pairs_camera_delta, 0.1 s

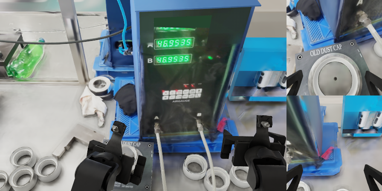R 265 101 714, 3 -42 91, 100 2 -2, 99. L -52 158 726, 28 -5 96, 93 25 -26, 99. Camera 762, -1 -69 -72

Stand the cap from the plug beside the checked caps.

L: position x=+0 y=+0 z=+0 grip=-3
